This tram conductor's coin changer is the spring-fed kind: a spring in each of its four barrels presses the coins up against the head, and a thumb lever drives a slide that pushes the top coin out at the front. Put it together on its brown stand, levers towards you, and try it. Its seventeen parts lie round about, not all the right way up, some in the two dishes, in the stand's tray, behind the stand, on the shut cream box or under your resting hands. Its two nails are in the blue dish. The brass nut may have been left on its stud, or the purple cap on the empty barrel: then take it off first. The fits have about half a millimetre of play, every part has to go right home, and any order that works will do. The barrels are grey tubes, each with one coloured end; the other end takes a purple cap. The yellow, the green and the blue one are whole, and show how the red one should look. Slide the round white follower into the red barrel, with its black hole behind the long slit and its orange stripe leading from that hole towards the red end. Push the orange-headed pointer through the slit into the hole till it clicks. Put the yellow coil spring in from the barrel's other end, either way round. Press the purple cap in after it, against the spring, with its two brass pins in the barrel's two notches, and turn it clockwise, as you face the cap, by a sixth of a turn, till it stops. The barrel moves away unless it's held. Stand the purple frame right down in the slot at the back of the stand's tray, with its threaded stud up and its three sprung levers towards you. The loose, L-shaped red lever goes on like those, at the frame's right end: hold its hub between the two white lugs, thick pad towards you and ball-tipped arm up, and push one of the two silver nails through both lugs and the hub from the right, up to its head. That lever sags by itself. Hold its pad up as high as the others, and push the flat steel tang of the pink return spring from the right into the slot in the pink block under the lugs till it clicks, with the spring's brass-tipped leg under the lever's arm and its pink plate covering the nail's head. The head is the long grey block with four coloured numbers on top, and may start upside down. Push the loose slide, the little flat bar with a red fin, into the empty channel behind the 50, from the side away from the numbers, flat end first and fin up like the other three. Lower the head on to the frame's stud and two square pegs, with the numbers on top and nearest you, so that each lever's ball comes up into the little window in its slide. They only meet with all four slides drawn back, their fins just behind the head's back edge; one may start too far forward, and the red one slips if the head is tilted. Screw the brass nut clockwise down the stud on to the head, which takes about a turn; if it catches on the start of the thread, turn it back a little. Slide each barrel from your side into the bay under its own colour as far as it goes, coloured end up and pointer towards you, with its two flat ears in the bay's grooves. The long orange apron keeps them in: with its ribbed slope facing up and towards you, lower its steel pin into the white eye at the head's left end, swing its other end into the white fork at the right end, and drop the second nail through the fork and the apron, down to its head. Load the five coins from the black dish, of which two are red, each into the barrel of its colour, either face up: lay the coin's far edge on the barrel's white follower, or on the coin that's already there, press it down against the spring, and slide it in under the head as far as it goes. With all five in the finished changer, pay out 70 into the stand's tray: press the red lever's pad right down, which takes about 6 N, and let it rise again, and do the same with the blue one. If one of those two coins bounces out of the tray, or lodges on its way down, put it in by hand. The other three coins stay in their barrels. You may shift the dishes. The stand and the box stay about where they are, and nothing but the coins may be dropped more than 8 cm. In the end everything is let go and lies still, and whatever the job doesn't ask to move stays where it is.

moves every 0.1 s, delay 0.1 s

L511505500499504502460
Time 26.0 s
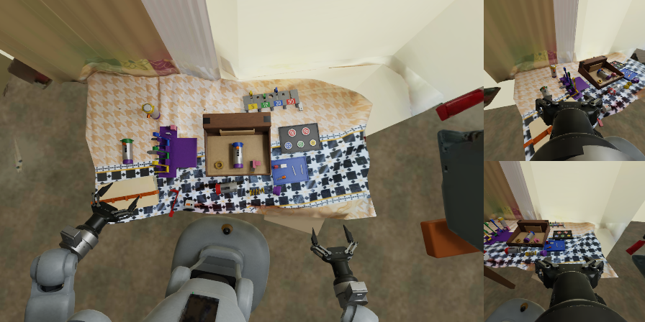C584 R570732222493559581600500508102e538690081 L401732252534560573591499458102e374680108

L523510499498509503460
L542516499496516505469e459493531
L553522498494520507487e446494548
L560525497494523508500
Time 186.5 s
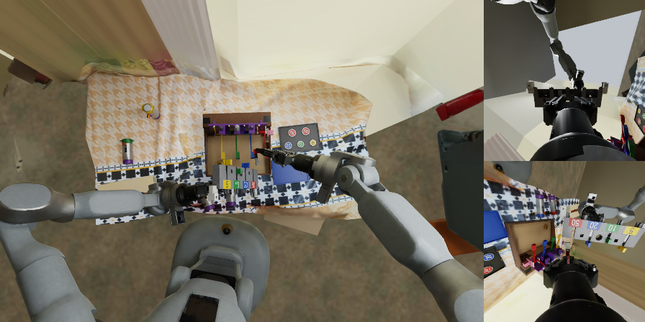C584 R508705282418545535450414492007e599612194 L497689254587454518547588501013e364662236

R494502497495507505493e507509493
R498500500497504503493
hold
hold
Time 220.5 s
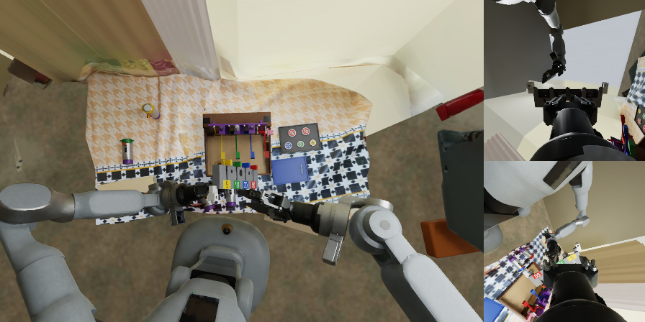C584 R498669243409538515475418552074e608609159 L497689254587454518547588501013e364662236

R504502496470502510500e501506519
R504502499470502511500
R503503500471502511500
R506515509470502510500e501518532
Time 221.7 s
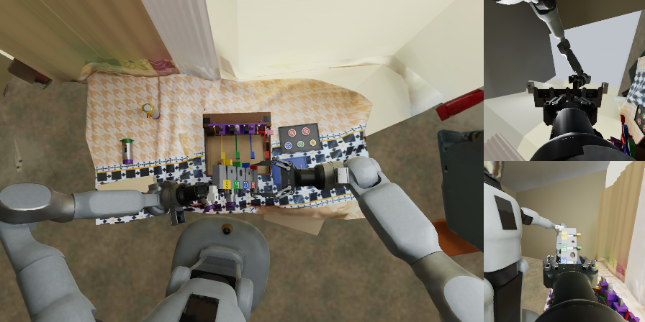C584 R503688258400505496496500600075e604630193 L497689254587454518547588501013e364662236

R501504502e502509498
R500498502
R500499501
hold
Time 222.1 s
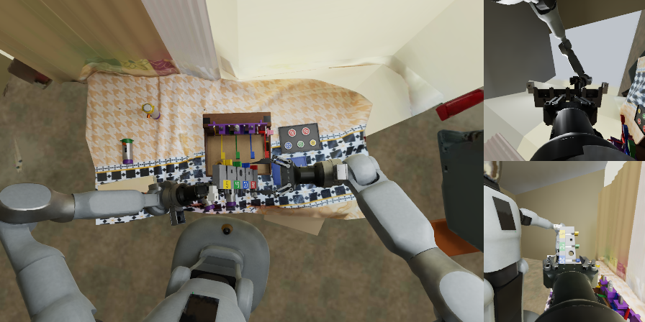C584 R503689258400506495495501600075e604633194 L497689254587454518547588501013e364662236

R494499500
R489498500501500501500
R487498498e502510498
R488499498e503513496
R493498499
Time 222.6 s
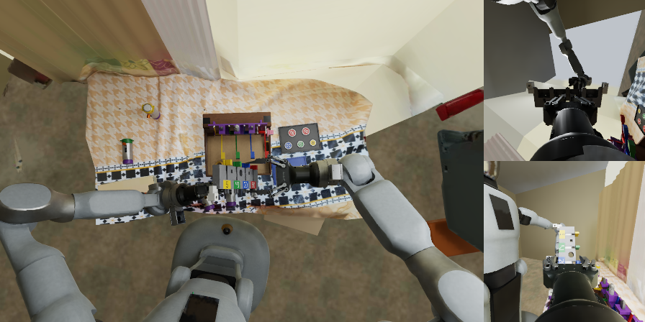C584 R499689258400505495495500600075e604635194 L497689254587454518547588501013e364662236

R494499499
R494500499
R493500499e502509497
R493500499500500501500e502511497
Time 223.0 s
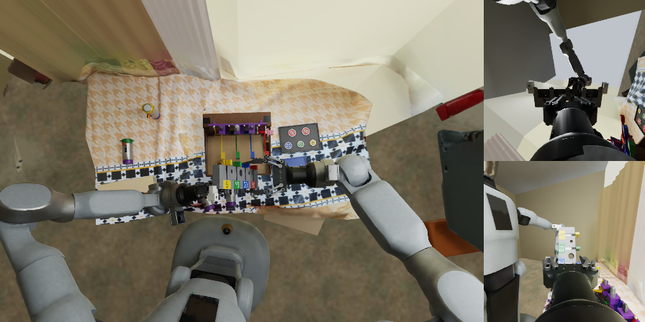C584 R497689258400506495495500600075e604637194 L497689254587454518547588501013e364662236

R494498500
R496500499500500501460
R498499499500500500460
R499500499500500500460
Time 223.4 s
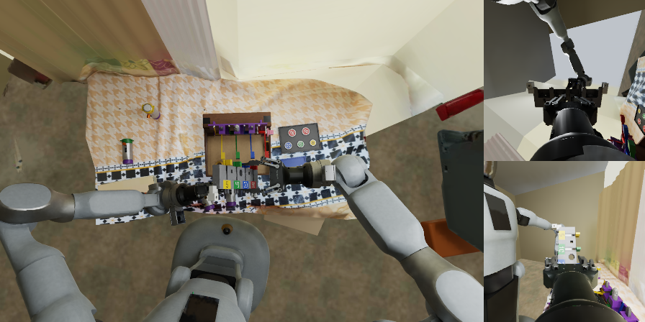C584 R495689258400504496496500600060e605639194 L497689255587454518547588501013e364662236

R499500500500500500460
R499500500500500500460
R499499500500500500460
hold
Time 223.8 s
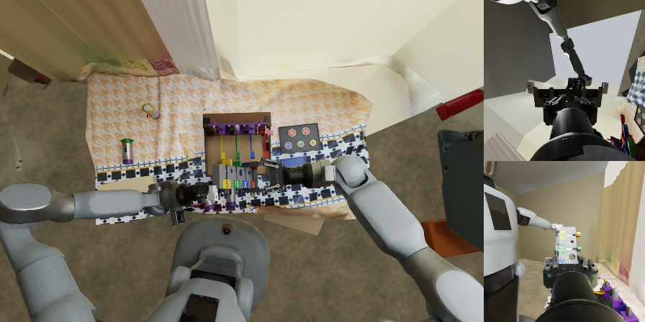C584 R495689258400504496496500600060e605639193 L497689255587454518547588501013e364662235

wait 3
L500500499500500500525
L500500500500500500525
L500500500500500500520
L501501500499500500506
hold
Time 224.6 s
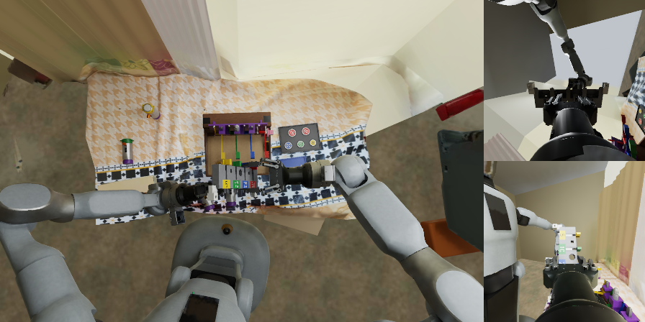C584 R495689258400504496496501600060e605639193 L497688254587454518547588501036e364662235

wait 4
L492505499
L484509498
L479513497
L479514497e484506484
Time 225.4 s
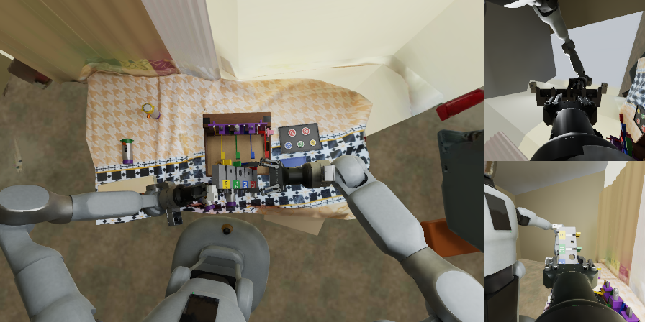C584 R495689258400504496496500600060e605639194 L492691253587453518547588500036e362663233

L483510498e485507483
L488507501
L495503501
L497502501
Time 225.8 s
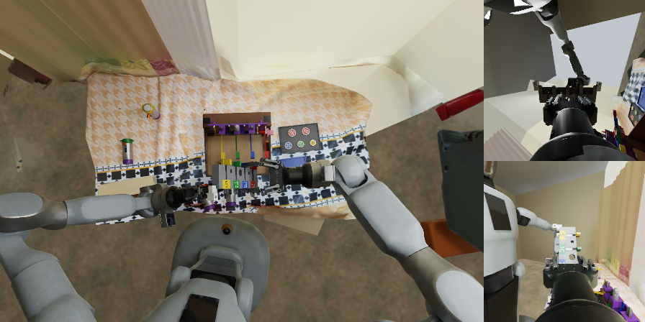C584 R495689258400504496496500600060e604639194 L488694252587454518547588500036e358664229

L498500500
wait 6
R500508511500500492490 L495506505493499500500
R499515521501500484490 L489511509485497499500
R498517530502501478490 L484519512477495499500
